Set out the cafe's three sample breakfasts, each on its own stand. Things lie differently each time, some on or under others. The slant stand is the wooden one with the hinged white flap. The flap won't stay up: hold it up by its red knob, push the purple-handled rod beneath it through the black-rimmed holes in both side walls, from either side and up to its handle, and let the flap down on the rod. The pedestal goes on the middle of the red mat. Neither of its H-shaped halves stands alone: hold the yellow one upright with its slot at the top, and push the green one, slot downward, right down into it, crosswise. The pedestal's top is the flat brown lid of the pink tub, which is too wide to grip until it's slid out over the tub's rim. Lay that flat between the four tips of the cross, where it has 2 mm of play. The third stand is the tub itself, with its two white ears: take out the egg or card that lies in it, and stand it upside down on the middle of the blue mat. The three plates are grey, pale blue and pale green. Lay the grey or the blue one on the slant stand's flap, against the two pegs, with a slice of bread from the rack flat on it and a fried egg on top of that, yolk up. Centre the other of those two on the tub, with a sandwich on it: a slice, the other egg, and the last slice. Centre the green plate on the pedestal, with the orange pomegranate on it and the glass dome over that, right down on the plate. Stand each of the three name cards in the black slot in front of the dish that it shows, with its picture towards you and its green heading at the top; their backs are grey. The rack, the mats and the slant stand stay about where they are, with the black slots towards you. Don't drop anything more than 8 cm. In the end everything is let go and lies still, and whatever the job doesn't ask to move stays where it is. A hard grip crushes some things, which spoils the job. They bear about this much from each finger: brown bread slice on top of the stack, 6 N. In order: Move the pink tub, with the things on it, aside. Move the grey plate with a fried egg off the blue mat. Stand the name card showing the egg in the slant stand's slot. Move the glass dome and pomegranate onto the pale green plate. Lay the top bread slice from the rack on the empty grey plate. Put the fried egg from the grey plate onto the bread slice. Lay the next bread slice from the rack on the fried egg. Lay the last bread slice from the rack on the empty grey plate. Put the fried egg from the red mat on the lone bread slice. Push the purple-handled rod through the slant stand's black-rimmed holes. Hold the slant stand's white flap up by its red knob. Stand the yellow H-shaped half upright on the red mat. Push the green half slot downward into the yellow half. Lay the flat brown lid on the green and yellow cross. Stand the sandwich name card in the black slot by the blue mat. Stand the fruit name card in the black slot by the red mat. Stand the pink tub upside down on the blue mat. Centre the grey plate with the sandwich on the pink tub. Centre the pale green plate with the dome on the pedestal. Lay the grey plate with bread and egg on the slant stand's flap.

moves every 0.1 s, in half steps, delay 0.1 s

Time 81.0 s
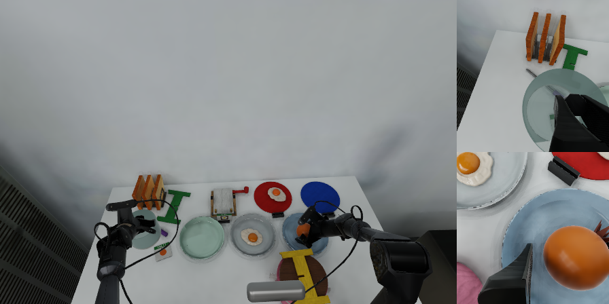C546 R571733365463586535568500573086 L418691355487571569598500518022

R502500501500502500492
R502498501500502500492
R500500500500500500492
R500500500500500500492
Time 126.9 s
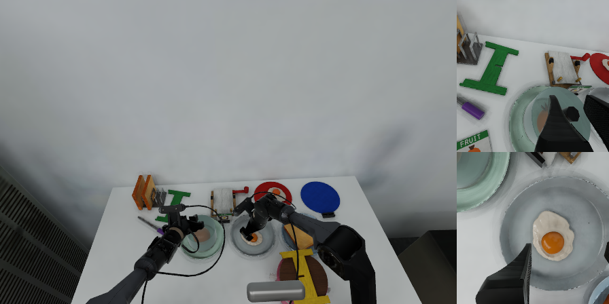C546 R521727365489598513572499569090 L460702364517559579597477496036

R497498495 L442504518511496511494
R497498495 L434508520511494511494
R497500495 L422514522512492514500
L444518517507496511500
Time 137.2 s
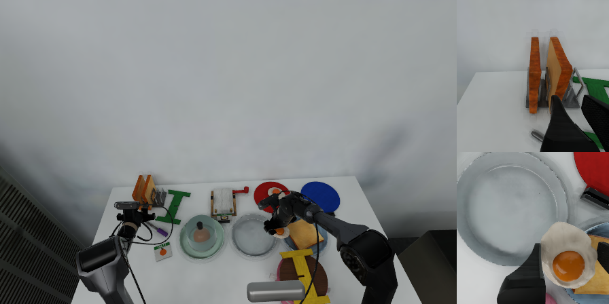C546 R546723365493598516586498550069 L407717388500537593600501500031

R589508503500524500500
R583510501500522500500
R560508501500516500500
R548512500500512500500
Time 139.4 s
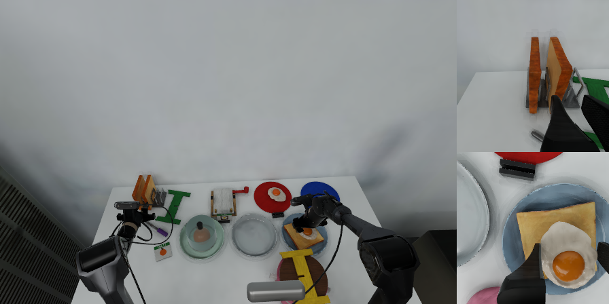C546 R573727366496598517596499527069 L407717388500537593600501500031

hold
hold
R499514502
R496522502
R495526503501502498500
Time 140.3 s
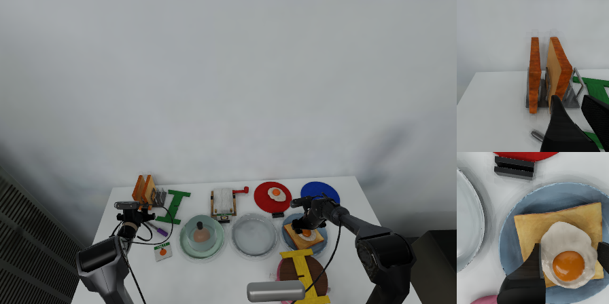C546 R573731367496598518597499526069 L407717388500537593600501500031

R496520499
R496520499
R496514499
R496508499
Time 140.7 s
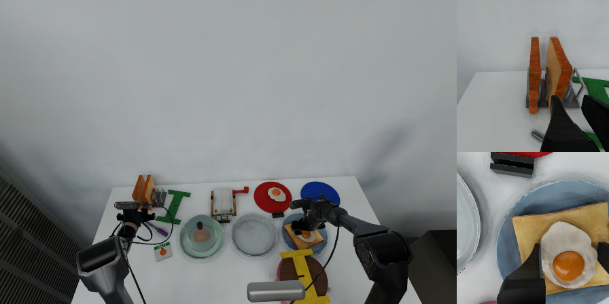C546 R573734367496598518597499525069 L407717388500537593600501500031

R496502499
R496502499
hold
hold
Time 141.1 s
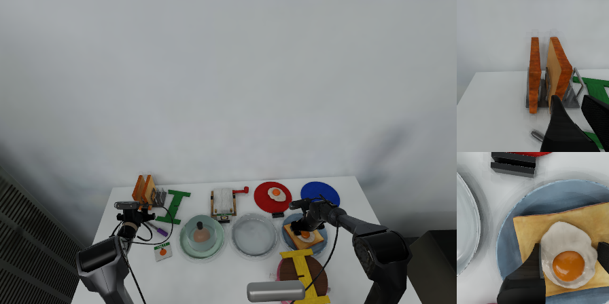C546 R572734367496598518597499526069 L407717388500537593600501500031

R500500500500498500518
R500500500500498500518
R500500500500498500511
hold
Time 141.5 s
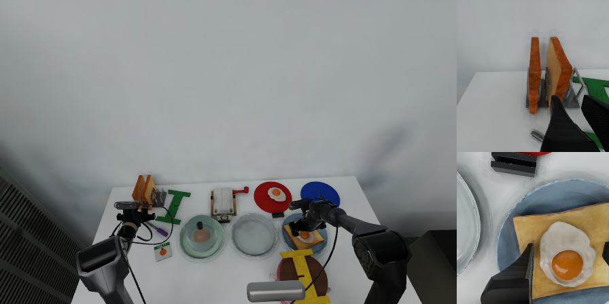C546 R572734367497598518597499526085 L407717388500537593600501500031

hold
hold
hold
hold
hold
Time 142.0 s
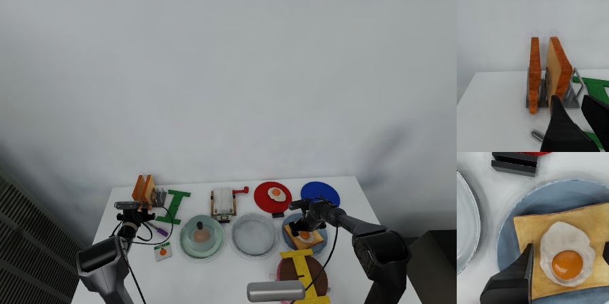C546 R572734367497598518596498527085 L407717388500537593600501500031

hold
L502508524503502500500
L501514547
L501518557
L503516555502502497500
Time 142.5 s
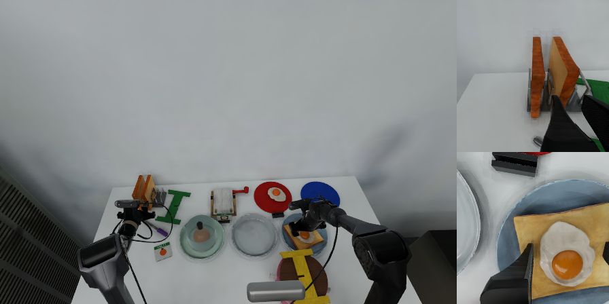C546 R572734367497598518596498527085 L406719392500536593600501499031

L502516542
L501514534
L502512520
L501508511
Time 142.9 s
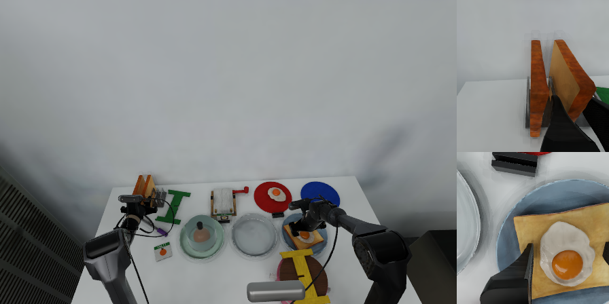C546 R572734367497598518596498527085 L407721399502534594600501498031

L501504506
L500504503
hold
hold
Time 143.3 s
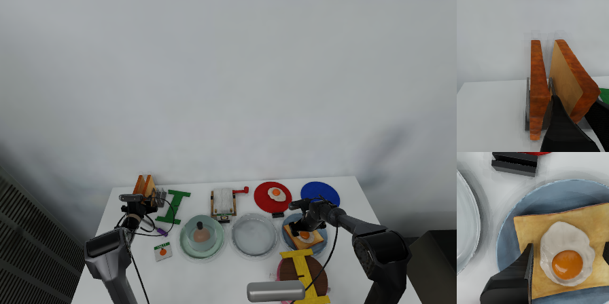C546 R572734367497598518596498527085 L407721400502534594600501498031

L502502501498498499495
L500502500498498499495
L500500500498498499495
L500500500500500500495
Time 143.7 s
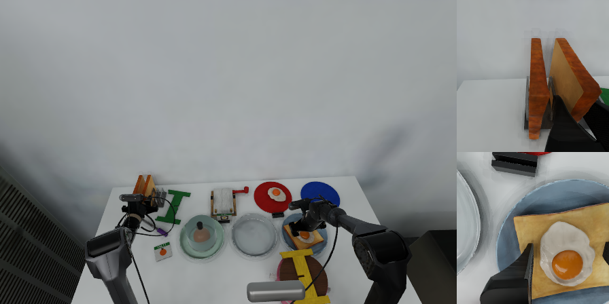C546 R572734367497598518596498527085 L407722400501535594600500499026

L500498500500500500495
hold
hold
hold
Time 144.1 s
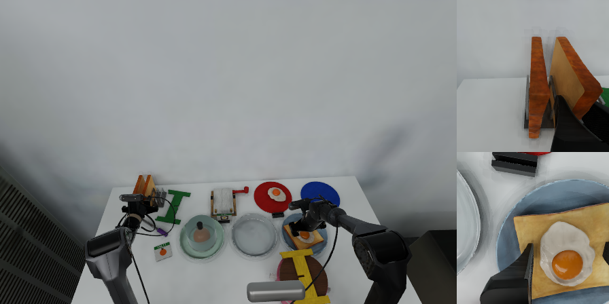C546 R572734367497598518596498527085 L407722400501536593600499499021

hold
L500498500500500500495
L500498500500500500495
L500498500502500501495
L500498500502500501495
L500498500500500500495
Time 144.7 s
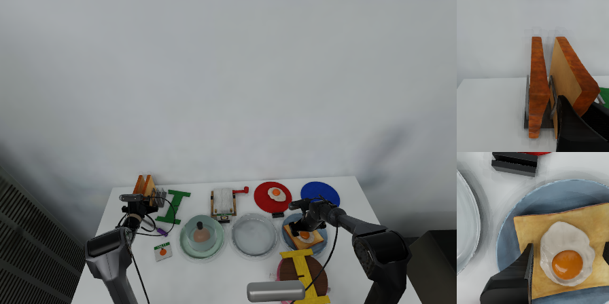C546 R572734367497598518596498527085 L407722400501536593600499499015

hold
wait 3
L500488500
L498476499
L498450499
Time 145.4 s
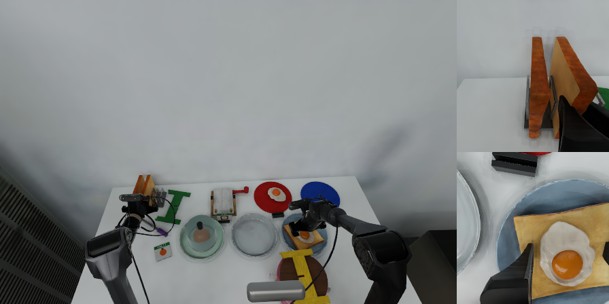C546 R572734367497598518596498527085 L407722400501536593600499500012

L500428497
L501416498
L501414498
L501444498
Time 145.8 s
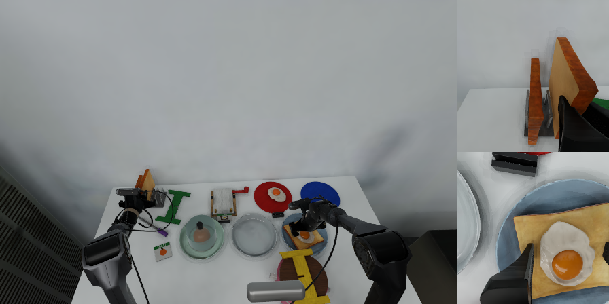C546 R572734367497598518596498527085 L407711400501535594600499499011

L500472497
L498494499
hold
hold
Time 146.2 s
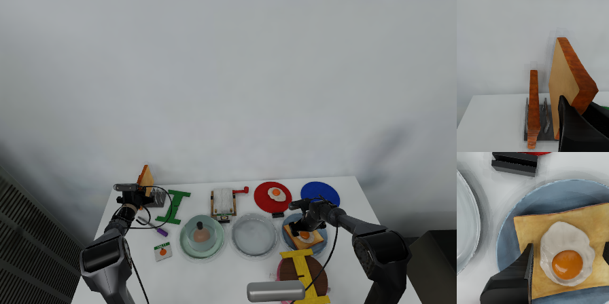C546 R572734367497598518596498527085 L407705400501535594600499499011

hold
hold
hold
hold
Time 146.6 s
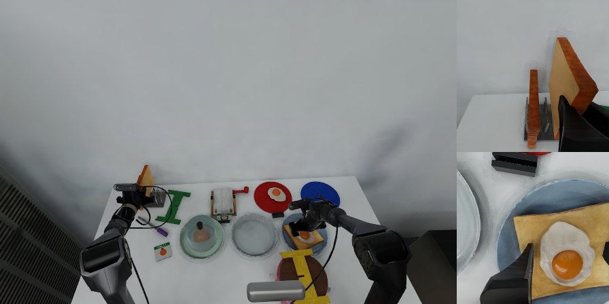C546 R572734367497598518596498527085 L407705400501536593600499499011

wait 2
R502476497 L535472491
R502452494 L571446484502498497500
R507432491503502500500 L590446479502498494500
R515420491507504501500 L597460479500498490500
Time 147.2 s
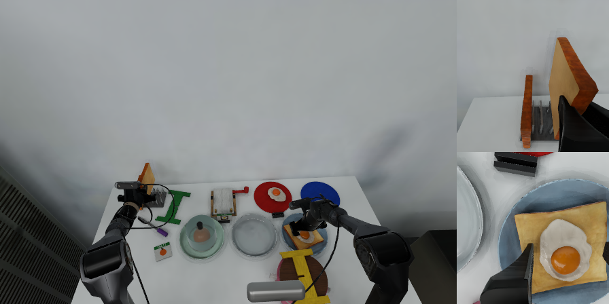C546 R572731366497598517596498527085 L412699399500534594600499500011

R517420491509506502500 L586478478496498489500
R527418488514508501507 L581488477494498488500
R535416484519512502507 L581492477493500487500
R540416478522514502500 L583494478493502487500
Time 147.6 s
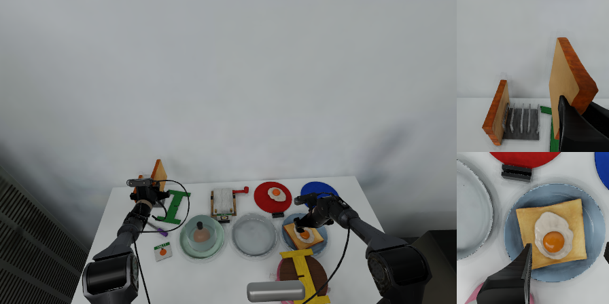C546 R575719364496597523597498524090 L427693396502534594600493501011

R533444480513510500500 L559500483493502492500
R536446477513510500500 L559502483492502491500
R541440474517510501500 L568502482490502490500
R547428469522512502500 L581500477490504487500
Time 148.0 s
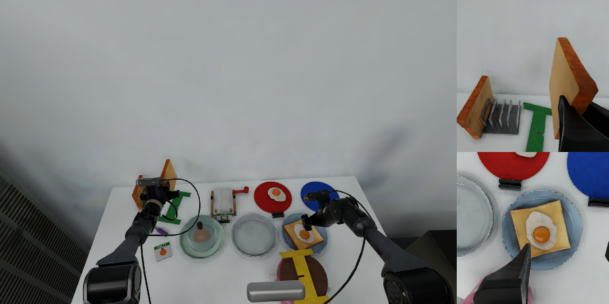C546 R580708362496594533598497518092 L437690394504537593599488500011

R534448479517510501500 L562502482493504489500
R533448477517510501507 L562506482491504488500
R538444474519510502507 L568508482489506489500
R546432470524512501500 L581506477487506485500
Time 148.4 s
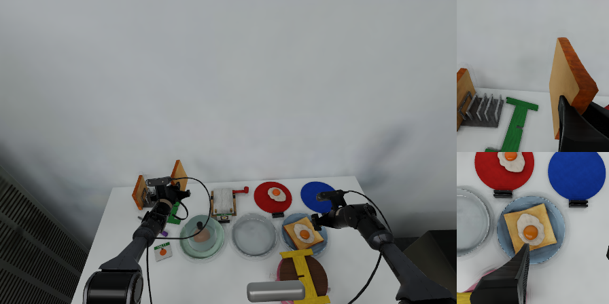C546 R586699358498590543599496512096 L448689391509540591598481499011

R534450476517508501500 L562504482490506490500
R534450476519510502500 L562500485491506488500
R539446472520512503500 L572498485488508486500
R547434466525514504500 L586498484486508482500
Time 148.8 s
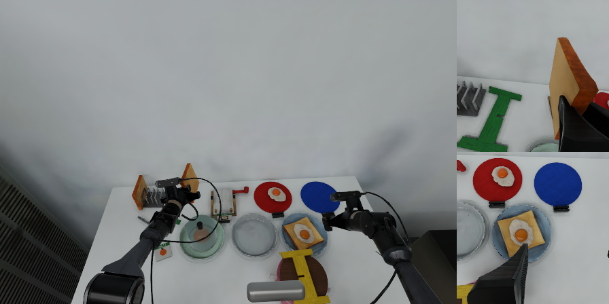C546 R593689354501584554600496505098 L459690388514544588597475497011

R531454476519508502500 L564498486490506487500
R530462475519508502500 L564500486488506486500
R537464473522510502500 L572500483487508485500
R545456469526514503500 L586500481485510483500
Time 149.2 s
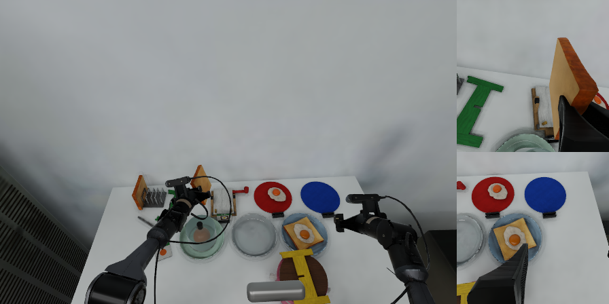C546 R599682350503578563600497498098 L470689386521549585594467496011

R530466481520508500500 L593504479482512481500
R513478493513504500500 L593508479479512478500
R503490500506500499500 L593514479476512479500
R500494500 L593522479475514480500
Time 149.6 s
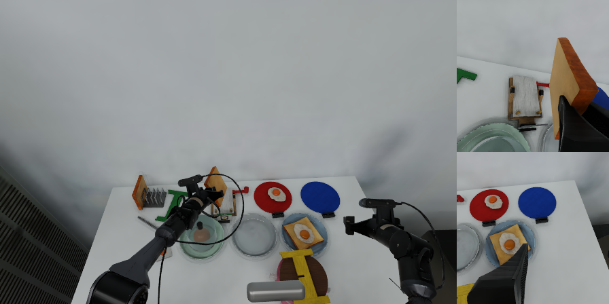C546 R604678347506572569600499493098 L484687383531552579589456494011

R502494501 L596524478474514482500
R502494501 L592524480475514483500
R502494501 L592526480475514483500
R500494500 L593526479474514482500
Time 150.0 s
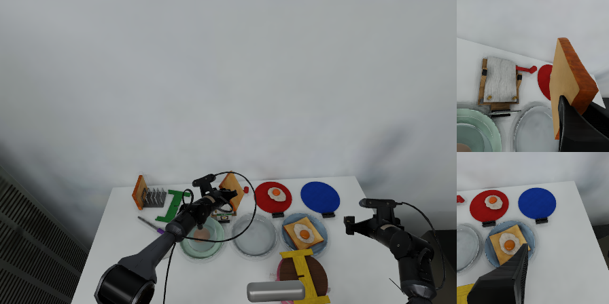C546 R604677347506572570600499493098 L498688380542558570584445494011

L588526478475514483500
L590526476475516483500
L591528477474518482500
L584528480475516486500
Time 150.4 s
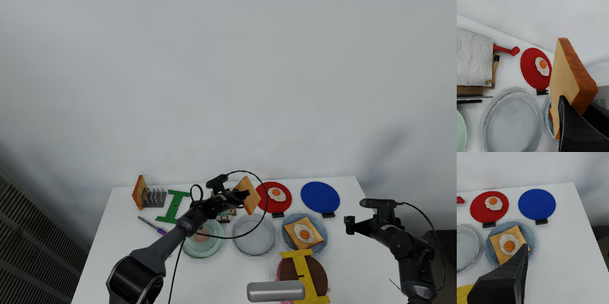C546 R604677347506571570600499493098 L512690377553561559577436497011

L587530476474518485500
L588532475474518485500
L582530476475516483500
L584532474475516483500
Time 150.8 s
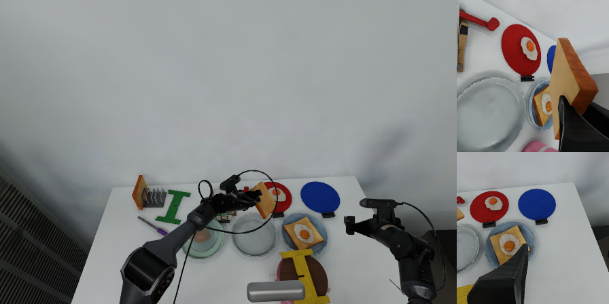C546 R604677347506571570600499493098 L525692374563562547570428500011

L588532475475518483500
L581532474477518484500
L582536473475518486500
L585540472475520483500
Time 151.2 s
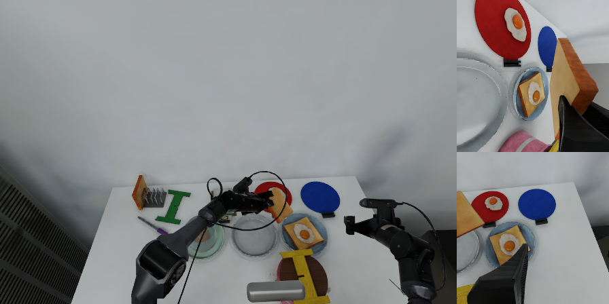C546 R604677347506571570600499493098 L537696372572560534563422505011

L578538475477518484500
L579544473475518483500
L579546473475518483500
L577546473477518484500
